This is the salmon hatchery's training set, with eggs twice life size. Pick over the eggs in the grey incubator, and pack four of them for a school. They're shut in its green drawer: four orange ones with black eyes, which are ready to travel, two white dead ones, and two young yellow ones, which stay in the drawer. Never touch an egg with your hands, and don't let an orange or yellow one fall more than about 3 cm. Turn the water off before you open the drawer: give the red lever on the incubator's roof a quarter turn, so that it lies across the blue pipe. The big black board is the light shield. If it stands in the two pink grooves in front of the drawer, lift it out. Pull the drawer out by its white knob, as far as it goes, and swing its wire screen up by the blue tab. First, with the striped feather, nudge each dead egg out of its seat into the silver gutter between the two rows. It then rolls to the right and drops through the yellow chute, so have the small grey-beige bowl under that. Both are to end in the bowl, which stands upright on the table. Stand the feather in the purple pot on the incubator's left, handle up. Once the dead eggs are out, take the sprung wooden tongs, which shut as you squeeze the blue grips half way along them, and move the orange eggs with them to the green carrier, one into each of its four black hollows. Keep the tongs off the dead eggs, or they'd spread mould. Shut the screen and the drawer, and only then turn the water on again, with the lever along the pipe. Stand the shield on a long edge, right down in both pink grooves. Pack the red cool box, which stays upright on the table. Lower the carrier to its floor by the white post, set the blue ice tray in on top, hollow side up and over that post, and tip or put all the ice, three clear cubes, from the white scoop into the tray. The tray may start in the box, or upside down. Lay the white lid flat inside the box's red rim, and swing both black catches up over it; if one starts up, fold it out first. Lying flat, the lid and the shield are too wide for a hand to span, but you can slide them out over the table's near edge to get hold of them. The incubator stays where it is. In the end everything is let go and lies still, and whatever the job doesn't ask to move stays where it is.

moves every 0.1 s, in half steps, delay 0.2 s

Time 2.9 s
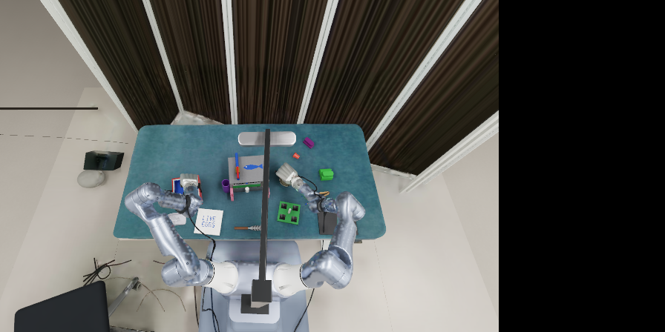C561 R551825406500600500429500571105e594733330 L433804377504597474484526595104e420696329

R504524500
R504514500500500500460
R504506500500500500460
R504500500500500500460
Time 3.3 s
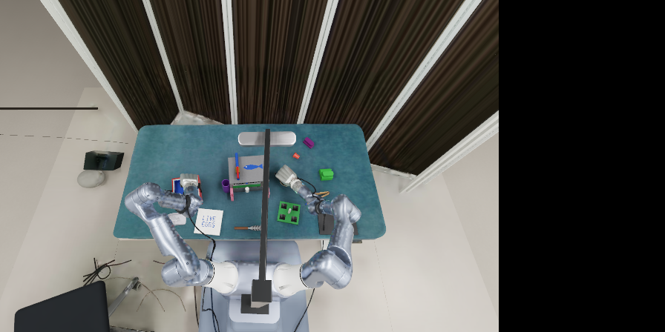C561 R551829405500600500429500571083e593737330 L433804377504597474484526595104e420696329

R504500500500500500460
R504500500500500500460
R504500500500500500460
R504500500502502499460
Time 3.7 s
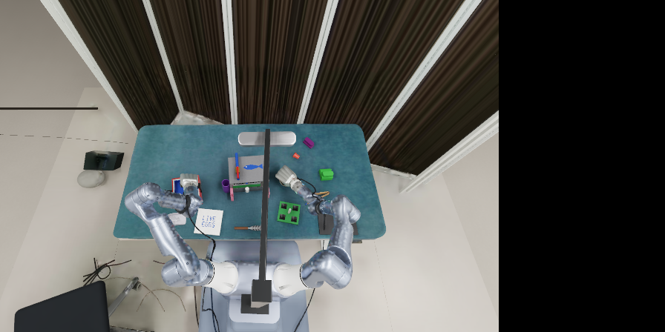C561 R551829405500600499429500570065e593738330 L433804377504597474484526595104e420696329

R504500500
hold
hold
hold
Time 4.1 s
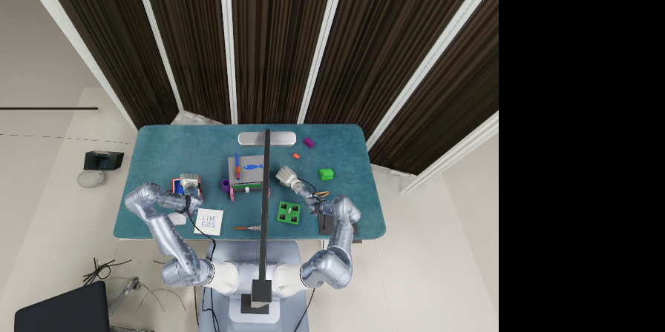C561 R551829405500600500429500571065e593737330 L433804377504597474484526595104e420696329

hold
R501482502
R501462502
R496446484500490500490
R487442462500480500490
R477450429500474500490
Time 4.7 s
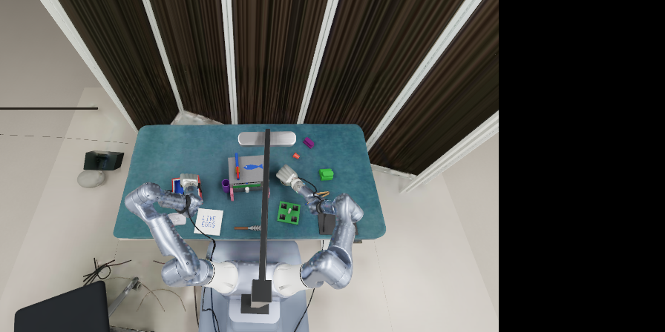C561 R551824404500600500428500569065e596732330 L433804377504597474484526595104e420696329

R470458405501472502490
R459474393500472500490
R450480398500472500490
R431494405498472501490
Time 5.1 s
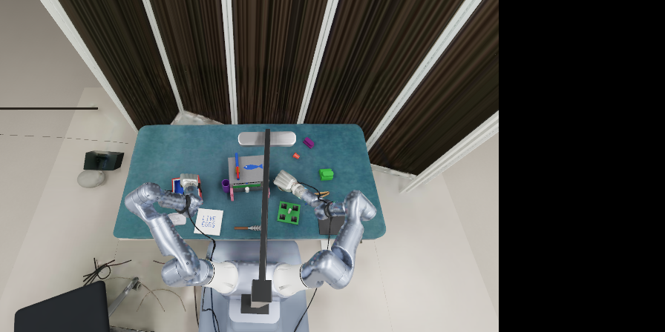C561 R545815387500600501416500554065e601723328 L433804377504597474484526595104e420696329

R423504416498470501490
R419532447496470502490
R421552482500468500490
R457562504501480497490
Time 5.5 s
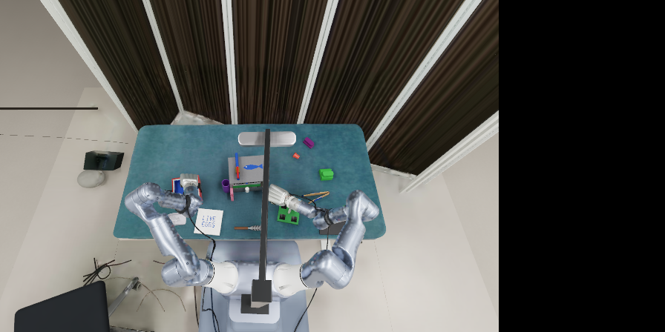C561 R529816371498600500407499536065e600724329 L433804377504597474484526595104e420696329

R484560508501488497490
R498546505
R497532504
R498514501
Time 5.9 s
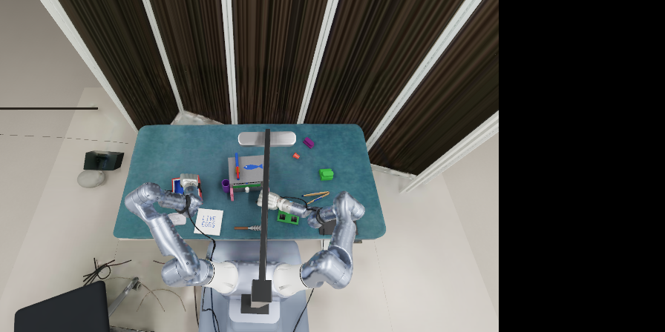C561 R524828372500600499403500526065e594732331 L433804377504597474484526595104e420696329

R503506501
R503502501502500499533
R503502501502500499533
R502502499500500500526
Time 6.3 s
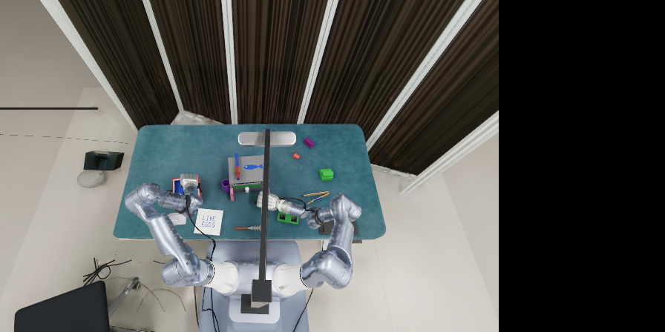C561 R524829372500600500403500525065e592735331 L433804377504597474484526595104e420696329

R500500500500500500506
hold
hold
hold
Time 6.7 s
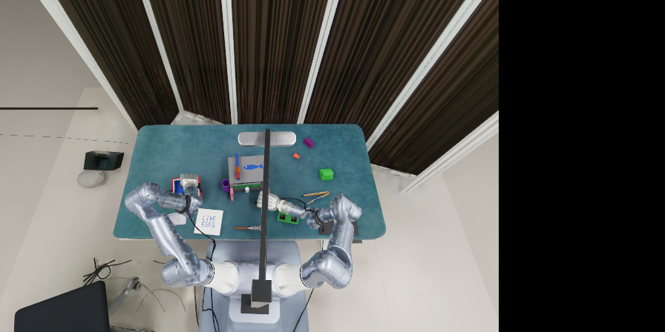C561 R524829372500600500403500525087e592735331 L433804377504597474484526595104e420697330

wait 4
L500514500
L500528500
L501536497
L499536498
L512520501
L523506502
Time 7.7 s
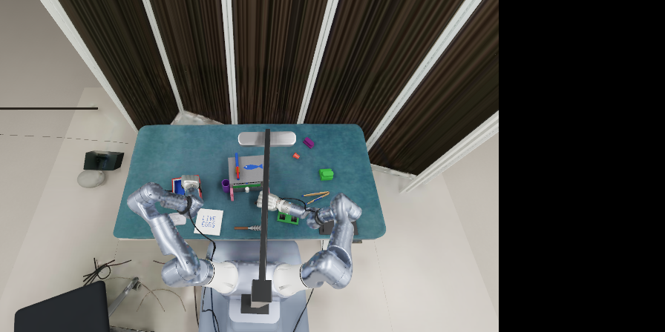C561 R524829372500600500403500525087e592735331 L434809378504597474484526595104e420701332

L534498505
L539498505
L537500506
L535504507
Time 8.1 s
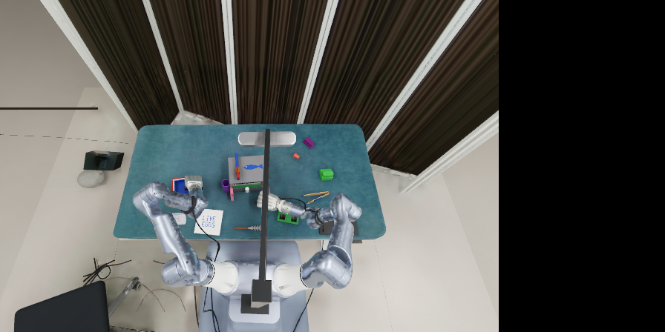C561 R524829372500600500403500525087e592735331 L439810378504597474483526595104e424703334

L534510505
L533516503
L521512501
L508504498
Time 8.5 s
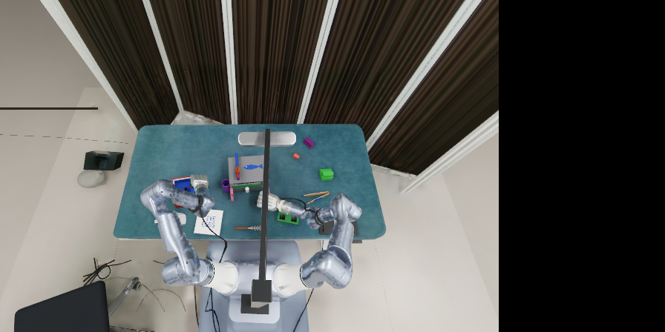C561 R524829372500600500403500525087e592735331 L445812379504597474483526595104e428705336

hold
hold
hold
R500476500 L500478500
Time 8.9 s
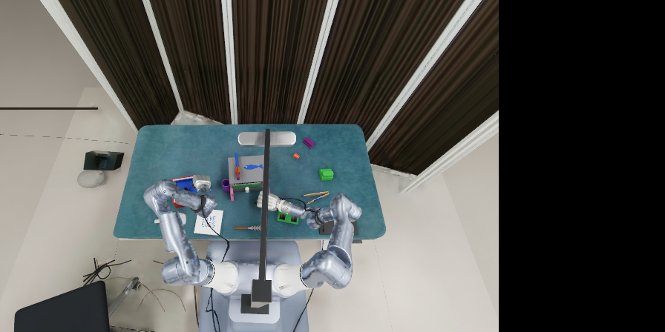C561 R524829372500600500403500525087e593733331 L446812379504597474484526595104e429705337

R500452500 L500456500
R491432509498508505500 L492452506506508499500
R484428513497516508500 L483462506511514499500
R467416519495526512507 L454488512515520499473
R452406525493530517507 L434508520518524500473
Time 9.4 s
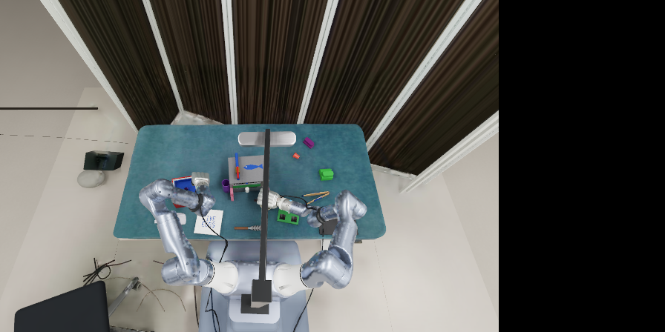C561 R523819373498600500405498531087e595727332 L445804380503597478488522597104e424701333

R439402531492532520509 L414528521519526502465
R437406535494532519508 L413536524521528501479
R435416535494532519509 L406542523520526503488
R437424535494532519507 L410546521517528503500
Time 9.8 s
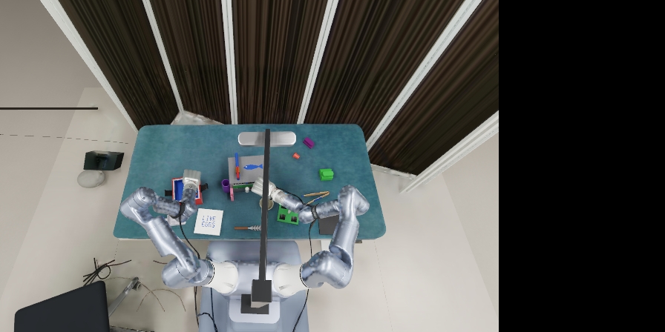C561 R514801380487599497416491553094e592719334 L431807386502600493506507600053e410705325

R447454529496530518505 L446530509508518503500
R455480521495528516500 L479514495502508504500
R476522510496518509500 L507504496
R488538504500506504500 L501504497
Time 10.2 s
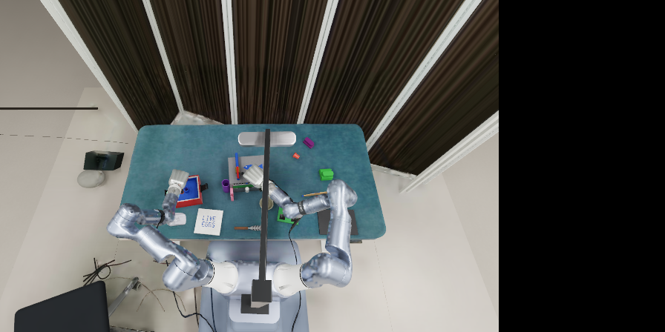C561 R504792386475597497431484571098e582717337 L419812389500600500518500598052e400713317

R485538497 L499502498
R474524498
R459506499
R452500498
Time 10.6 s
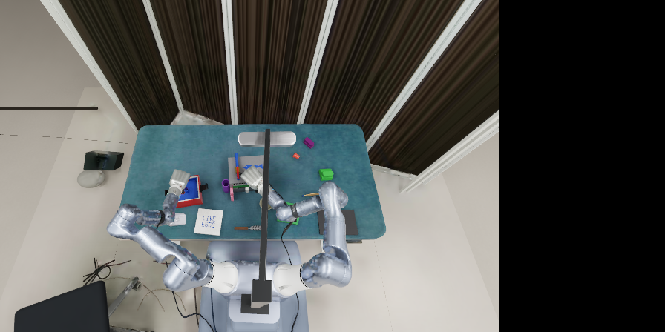C561 R500798386473596497433483573098e576723338 L419812389500600500518500598052e400714317

R450498503
R449498510
R457498522
R461498529
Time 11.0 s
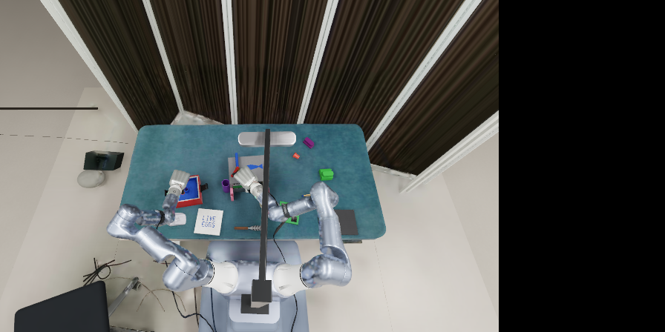C561 R492798388473596498434483573098e569724339 L419813389500600500518500598052e400714317

R472498532
R480498531
R489498517
R495498507
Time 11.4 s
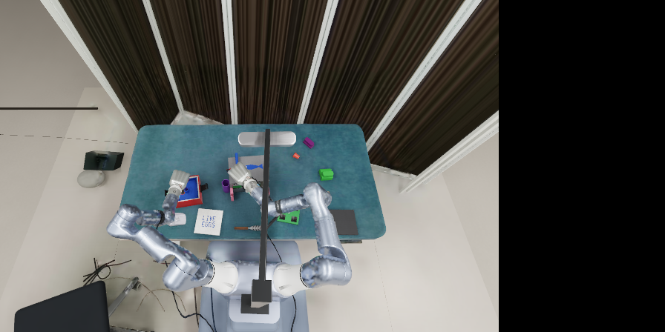C561 R486798393473596497433483572098e564725339 L419813389500600500518500598052e400714317

R498492492
R501484484
R498488487
R498492496
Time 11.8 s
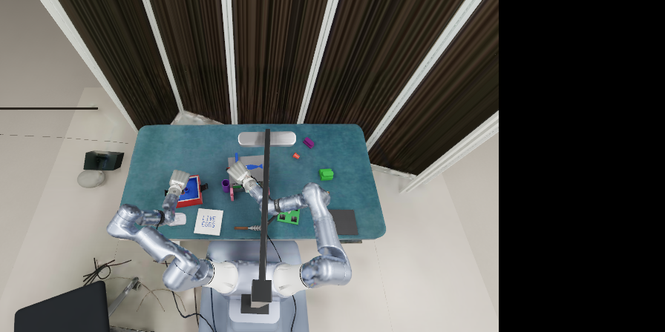C561 R486797392473596497433483573098e563724339 L419813389500600500518500598051e400714317

R498496501
hold
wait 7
L500518500
L500538500
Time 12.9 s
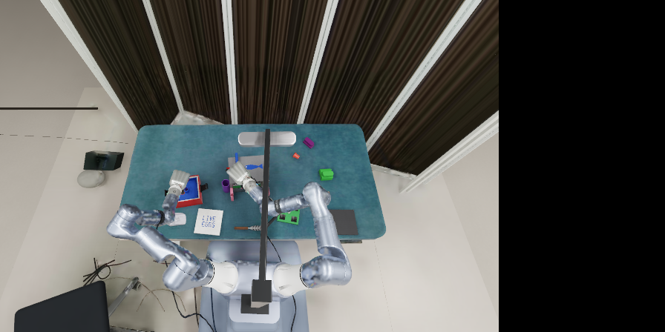C561 R485796392473596497433483572098e564723339 L419813389500600500518500598051e400715317

L503544496
L501540497
L500522500498500501460
L502508499498500501460
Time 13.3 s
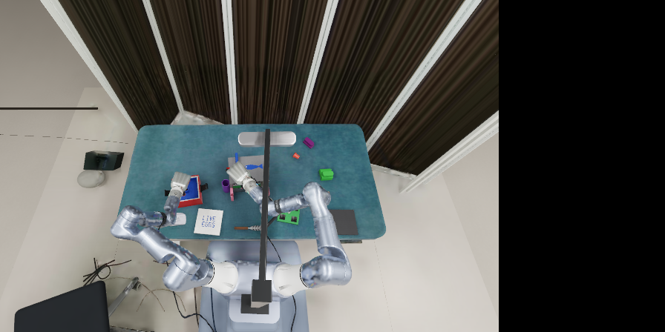C561 R485796392473596497433483572098e564723339 L419820389500600501518499598051e400720318

L502500499500500500478
L500500500500500500477
L500500500500500500477
hold
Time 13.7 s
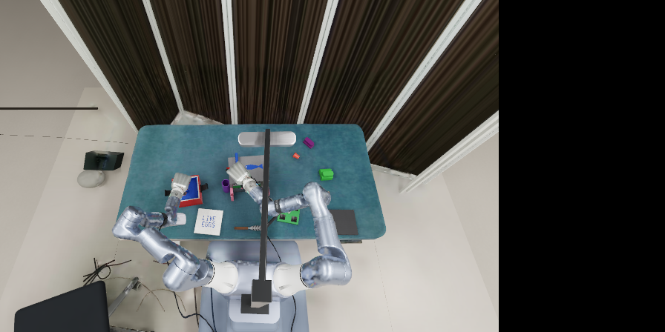C561 R485796392473596497433483572098e564723339 L419821389500600500518500598027e400721318

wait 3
R500480496 L501484497
R501462493 L500468496
R501466493509490495500 L500456500
R503484492515482490500 L501452502
R510502488520478486496 L496454500
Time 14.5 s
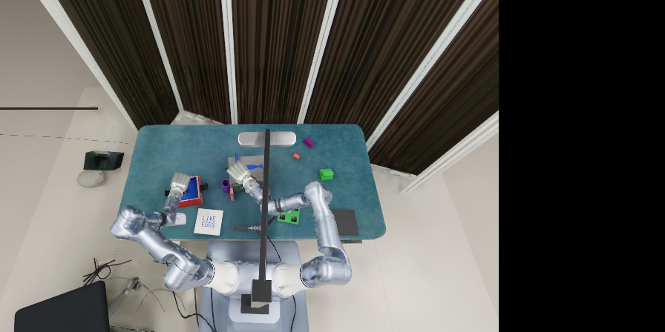C561 R485790391474596500432481571098e565720340 L419816388500600500518500598027e400717317

R514508488521476485500 L490456498500498500490
R516514487521474485488 L459466485500494500490
R516516487521476485489 L431472475502492499490
R520522486520476486483 L405490463502490499490
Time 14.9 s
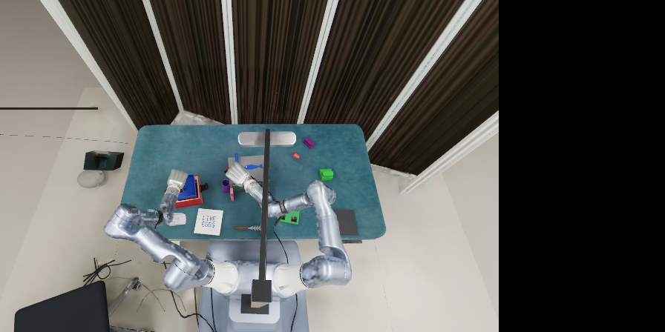C561 R487790389482598512419479554094e568720340 L416807388501600500516499599027e398709314

R519526484520476486489 L399502460502492499490
R522532486521476485484 L396512459501492502490
R521532489521476485489 L398516458501494502490
R523536488521476485483 L403522460501494502490
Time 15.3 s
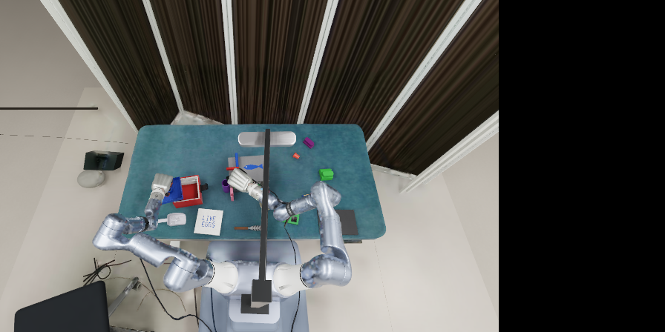C561 R489793387489596525409480536070e572722339 L396807380503600502509498600027e393708305

R523538488523476484489 L402528458499494503490
R525540487523476484486 L409538459499494503490
R524540490521476485491 L412546460498496505490
R525542492521478485500 L431562466496496505490
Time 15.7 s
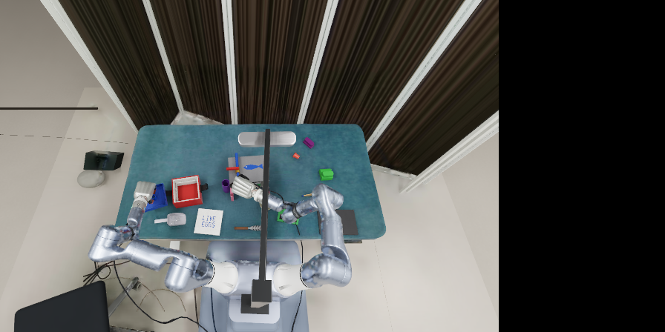C561 R493800385493592539402486516047e575726338 L376812372502600503503497600027e390714298

R527542491523478484500 L442572469494496505490
R526544489523476484500 L473566482
R524544490521476485500 L491554491
R517528494513486491500 L503536501
